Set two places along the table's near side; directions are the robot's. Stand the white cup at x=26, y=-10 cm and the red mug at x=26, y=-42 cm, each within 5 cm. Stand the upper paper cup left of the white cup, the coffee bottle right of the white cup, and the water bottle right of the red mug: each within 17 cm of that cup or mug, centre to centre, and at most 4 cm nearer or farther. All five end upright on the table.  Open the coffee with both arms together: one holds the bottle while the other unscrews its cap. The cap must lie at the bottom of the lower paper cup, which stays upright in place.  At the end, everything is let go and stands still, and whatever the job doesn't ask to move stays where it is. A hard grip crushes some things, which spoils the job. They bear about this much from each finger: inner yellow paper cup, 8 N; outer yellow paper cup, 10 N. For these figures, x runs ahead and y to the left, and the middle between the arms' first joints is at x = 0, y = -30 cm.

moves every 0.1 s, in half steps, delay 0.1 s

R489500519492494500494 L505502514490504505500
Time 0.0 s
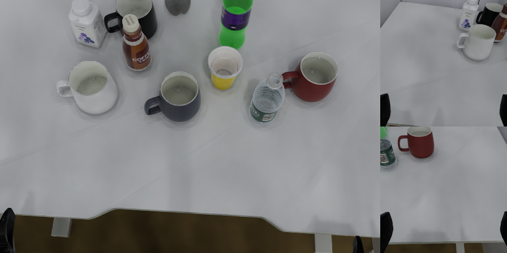C569 R576678266510550586599495491100 L414676278503550586600493501100

R478500537484486501494 L508504528481508511500
R458498569476478499494 L517504555467516518500
R442490592472472502500 L523502575461522522500
R429486615474470502500 L530500598461532520500
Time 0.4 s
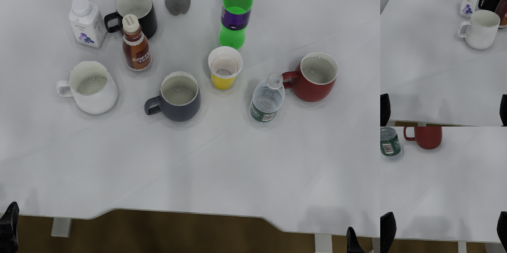C569 R573680272505561579600495498093 L415678283503562578600500497100

R422486627476468501500 L535502610461538516500
R414488640482470501500 L540502624467544512500
R411490648486474503500 L542504634470550508500
R407494654492478504500 L545508647478556503500
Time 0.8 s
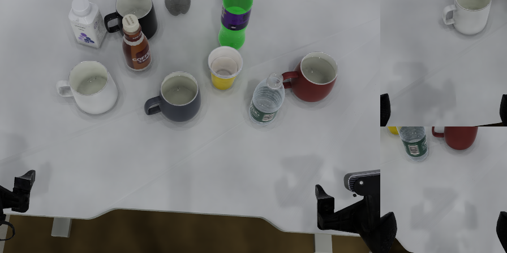C569 R561679292492573568599497515093 L420679300509580559597507475100

R407498656496480504500 L546510657484560499500
R422506635500484504500 L550516663494564494500
R437510612502486504500 L552520665500566492500
R457512579502492502500 L549526637505558490500
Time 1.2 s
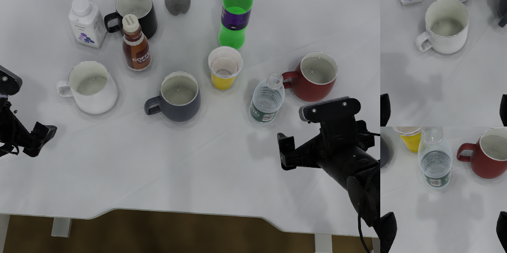C569 R548681315484577562597500525093 L427683325526586543583502444100

R468508558502494500500 L545526611507550490500
R482504535 L535524572505536490500
R489498521 L527520550503526490500
R495494512 L518512525500516492500
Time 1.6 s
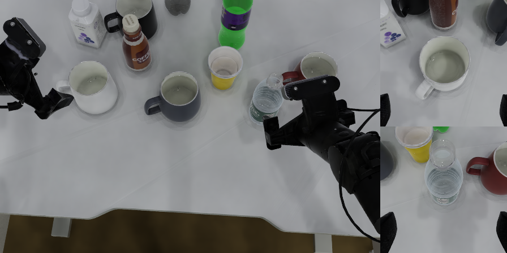C569 R543684323482578560596501527093 L434687343540584536565501424100

R497492508 L511506511500508494500
R497494508 L508502503
R497494508 L506500500
R497494508 L506500500
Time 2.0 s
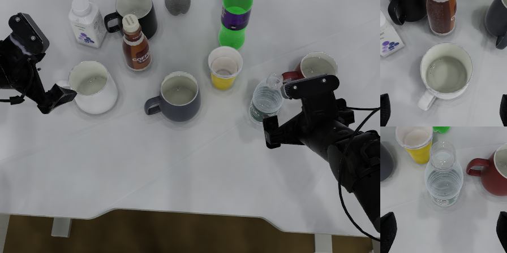C569 R543684323482577561596501527093 L435688345543583535562501422100

R498496504 L506502500
L504502500
hold
hold
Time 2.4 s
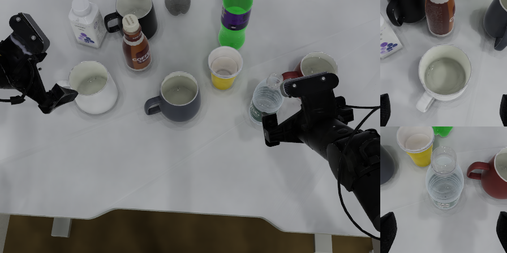C569 R542683324482577561596501527093 L435688345544583535562500421100

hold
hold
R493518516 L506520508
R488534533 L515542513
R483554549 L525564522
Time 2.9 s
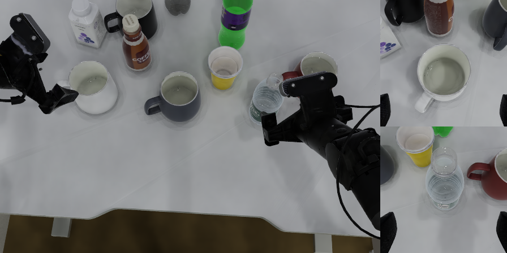C569 R542685325482577561596500528093 L436690345545583534561499421100

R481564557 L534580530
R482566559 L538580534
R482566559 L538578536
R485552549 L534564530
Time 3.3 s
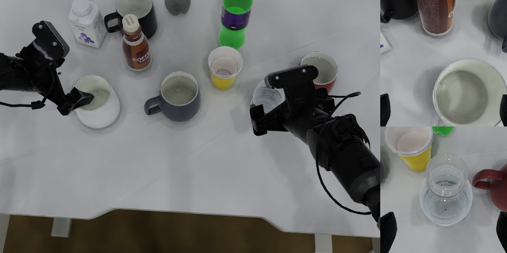C569 R539696334482577561596499529093 L441702349546583533561498421100

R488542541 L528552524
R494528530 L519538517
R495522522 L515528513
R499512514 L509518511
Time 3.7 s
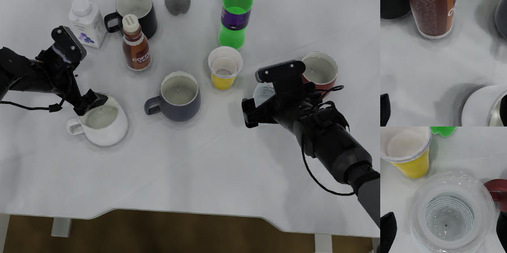C569 R537703340482577561596499529093 L446710352546583532560497420100

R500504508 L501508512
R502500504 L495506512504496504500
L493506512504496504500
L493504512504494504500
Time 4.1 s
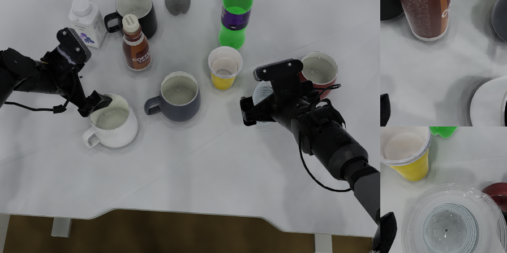C569 R536704342482577561596499529093 L447711352547583531559496419100

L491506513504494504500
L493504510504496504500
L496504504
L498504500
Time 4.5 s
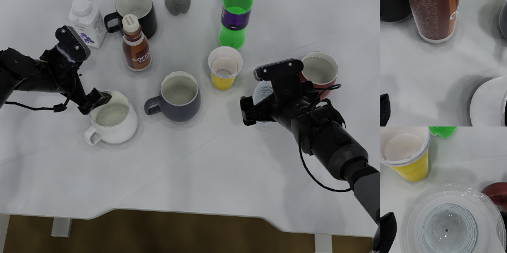C569 R536704342482577561596500528093 L447711354546582534561499421100

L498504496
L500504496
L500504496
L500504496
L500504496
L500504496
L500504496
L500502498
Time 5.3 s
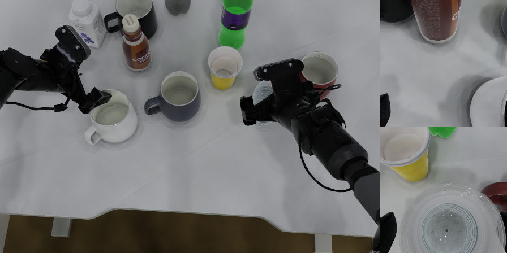C569 R536704342482577561596500528093 L446711354545582535562499421100

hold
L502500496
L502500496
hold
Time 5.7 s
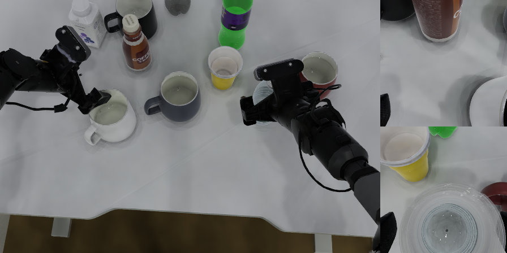C569 R536704342482577561596500528093 L446711354544583535562500421100

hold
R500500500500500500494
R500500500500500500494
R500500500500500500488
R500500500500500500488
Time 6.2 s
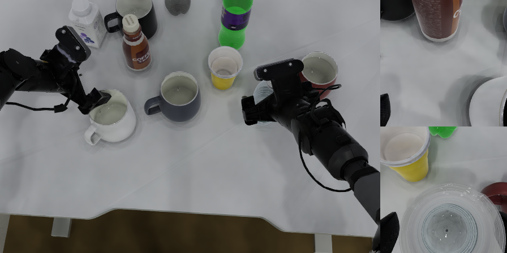C569 R536704342482577561596500528086 L446711354544583535562500421100

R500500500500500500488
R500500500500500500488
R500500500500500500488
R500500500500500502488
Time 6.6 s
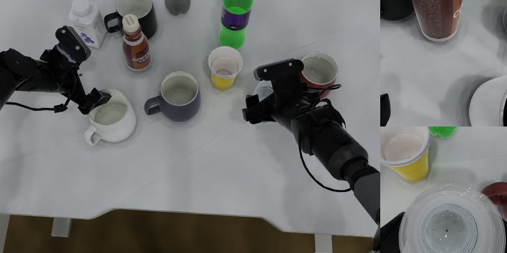C569 R536704342482577561596500528068 L446711354544583535562500421100

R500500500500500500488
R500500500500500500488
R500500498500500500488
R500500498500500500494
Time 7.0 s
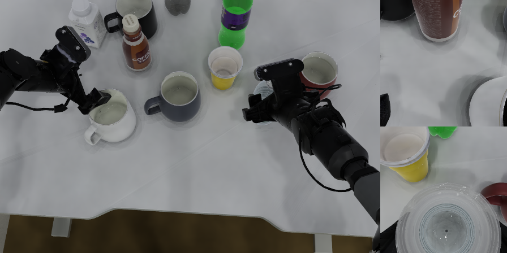C569 R536704342482577561596500528060 L446711354544583535562500421100

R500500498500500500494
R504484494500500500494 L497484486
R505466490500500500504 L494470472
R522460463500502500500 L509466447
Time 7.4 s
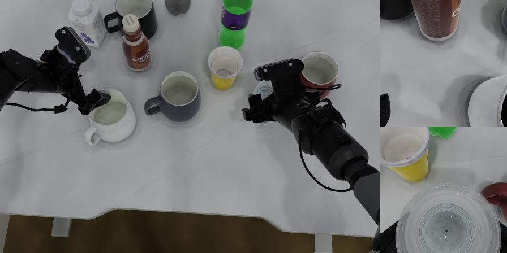C569 R537704341482578560596500528060 L446711352544583533561499421100

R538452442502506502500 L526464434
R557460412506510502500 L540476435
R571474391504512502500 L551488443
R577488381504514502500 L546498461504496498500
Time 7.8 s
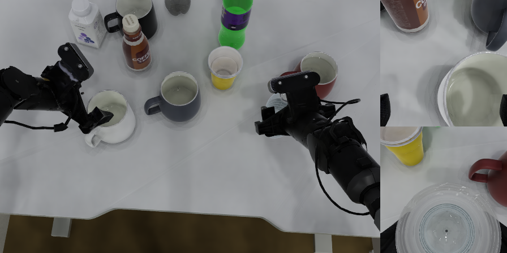C569 R543699330484578561597500525060 L450708342545583532560499420100

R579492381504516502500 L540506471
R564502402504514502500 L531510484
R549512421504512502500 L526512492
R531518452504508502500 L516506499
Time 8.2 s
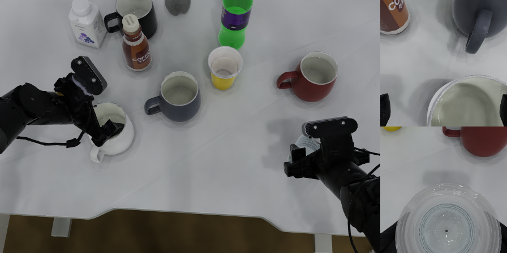C569 R556701310490578562599500516060 L456710337545583534560500420100

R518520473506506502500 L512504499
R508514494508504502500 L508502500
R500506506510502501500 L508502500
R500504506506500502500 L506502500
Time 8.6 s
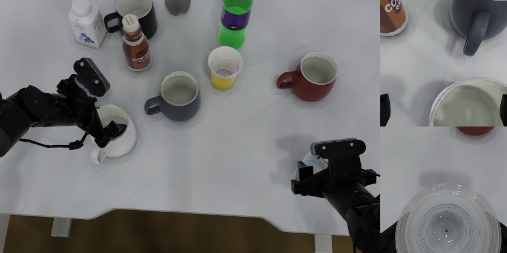C569 R558704306491578563599501514060 L456710337545583534561500420100

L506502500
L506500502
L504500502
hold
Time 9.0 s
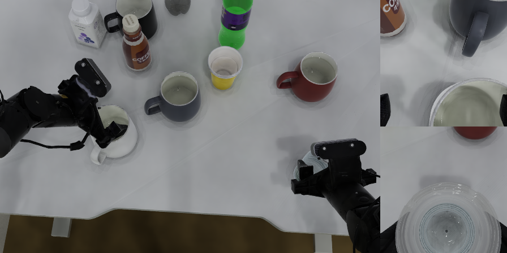C569 R558704307490576564599501514060 L457710337545583534561500420100

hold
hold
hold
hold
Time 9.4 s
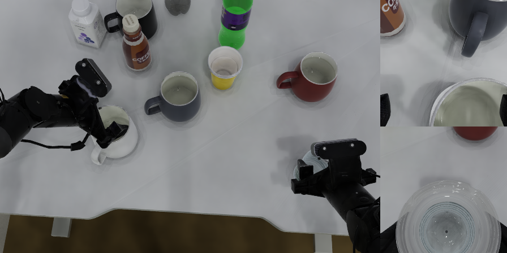C569 R558704307490576565599501514060 L457710337545583534561499421100

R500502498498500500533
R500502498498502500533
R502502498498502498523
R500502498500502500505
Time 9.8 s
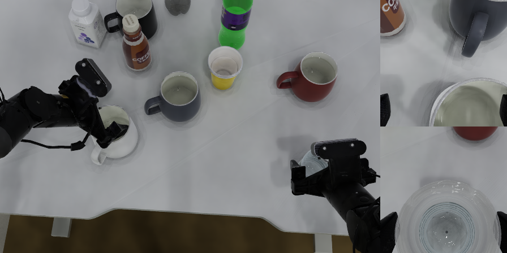C569 R558704307490576565599501513089 L457710337545583534561499421100

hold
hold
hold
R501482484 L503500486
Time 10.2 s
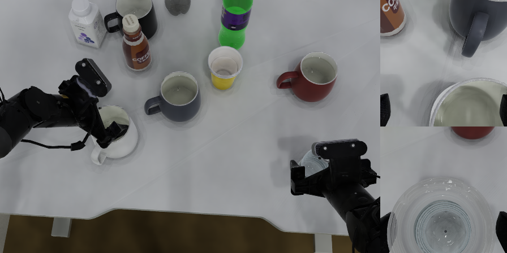C569 R559705307491576564599501512091 L457710337545583534561499421100

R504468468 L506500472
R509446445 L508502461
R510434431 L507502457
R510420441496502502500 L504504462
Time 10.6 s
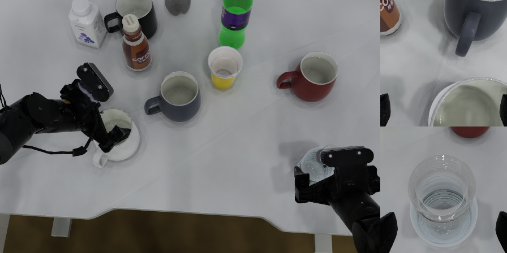C569 R560700301492576565599500512091 L458710334545582535562500421100

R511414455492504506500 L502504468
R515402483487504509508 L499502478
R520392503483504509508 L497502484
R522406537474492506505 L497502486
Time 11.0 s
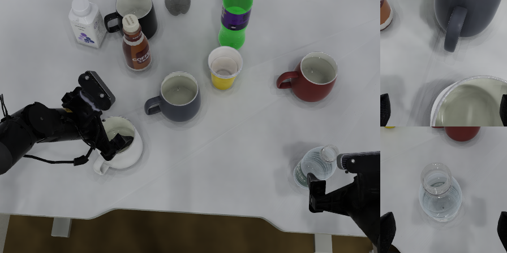C569 R563682296491578562600504509098 L459710331545582535562499421100

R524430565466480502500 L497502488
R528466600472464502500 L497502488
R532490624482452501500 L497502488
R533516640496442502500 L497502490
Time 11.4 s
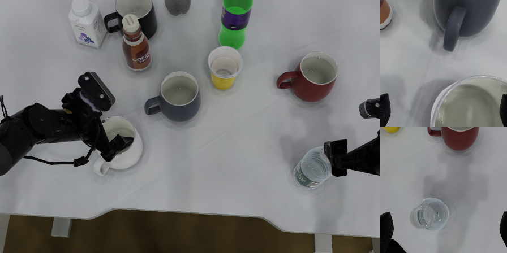C569 R568674308485587548598506519099 L459710330545582535562499422100

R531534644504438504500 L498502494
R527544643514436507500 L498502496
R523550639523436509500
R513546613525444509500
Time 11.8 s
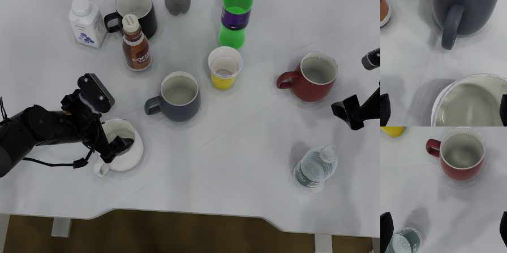C569 R574684335467585540585509553099 L459710329545582535562499422100

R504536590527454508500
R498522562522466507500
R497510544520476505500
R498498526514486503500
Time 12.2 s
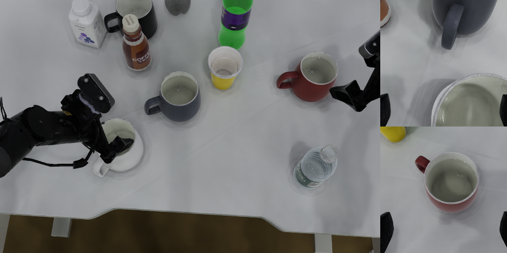C569 R575692346455580539572506569099 L459710329545582535562499422100

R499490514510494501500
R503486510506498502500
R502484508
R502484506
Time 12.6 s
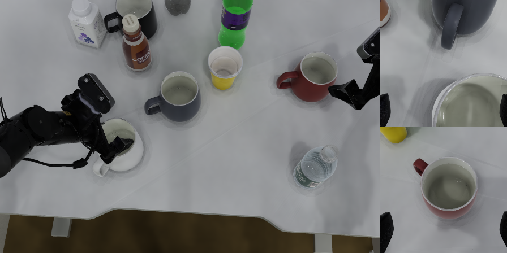C569 R575693348454579540569504572099 L459710329545582535562499421100

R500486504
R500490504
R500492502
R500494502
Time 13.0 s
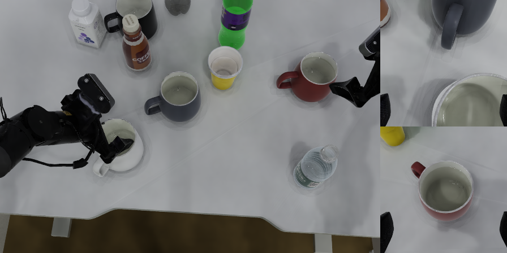C569 R575691349453578541569503572099 L459710329545582535562499421100

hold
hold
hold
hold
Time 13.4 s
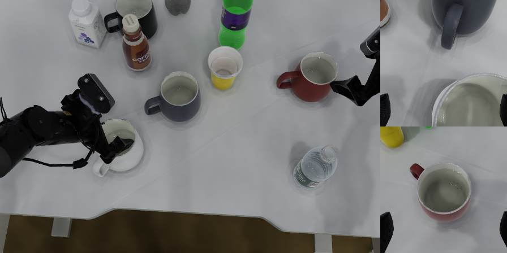C569 R575691349453578542569502572099 L459710329545582535562499421100

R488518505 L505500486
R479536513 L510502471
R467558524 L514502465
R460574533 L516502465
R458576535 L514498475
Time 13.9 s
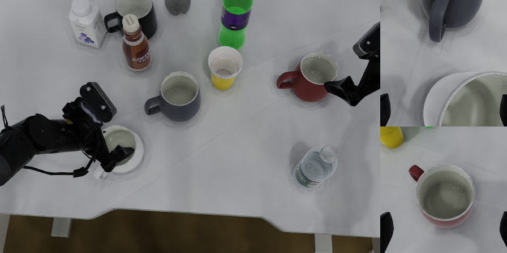C569 R572697352453578542569503573099 L460712323545583532559499420100

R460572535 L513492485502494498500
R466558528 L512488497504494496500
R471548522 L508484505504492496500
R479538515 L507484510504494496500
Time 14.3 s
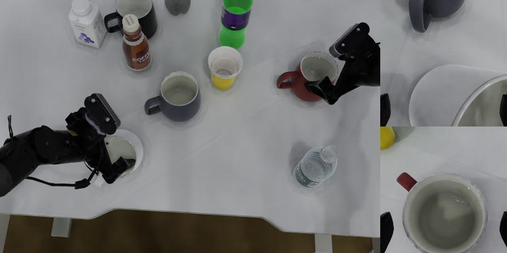C569 R566706357453578542569503573099 L461713320544584532559500419100

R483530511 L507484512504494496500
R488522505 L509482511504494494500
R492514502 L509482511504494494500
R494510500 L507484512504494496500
